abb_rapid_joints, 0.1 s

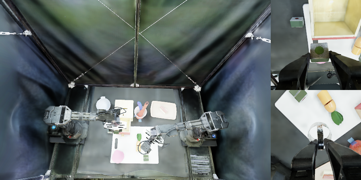R joints 9 -3 14 5 72 -44, -74 -116 188, -11 10 -99, 62 79 1, 9. L joints 3 0 16 -8 73 -85, -18 127 156, -13 0 -99, 0 -100 0, 37. Camera -212 11 1236, 44 -1 -90, 2 -100 2
T_ROB_R: MoveAbsJ [8.9,-2.8,13.9,5.5,71.6,-43.7], vmax, fine, tool0;
T_ROB_R: g_MoveTo 9.0;
T_ROB_L: MoveAbsJ [3.2,0.2,16.3,-8.1,72.6,-84.8], vmax, fine, tool0;
T_ROB_L: g_MoveTo 36.9;

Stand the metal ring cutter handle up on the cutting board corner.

T_ROB_R: MoveAbsJ [14.7,-2.4,16.8,5.9,69.5,-46.6], vmax, fine, tool0;
T_ROB_R: g_MoveTo 0.0;
T_ROB_L: MoveAbsJ [5.8,3.4,10.6,-8.2,74.8,-82.7], vmax, fine, tool0;
T_ROB_L: g_MoveTo 24.0;
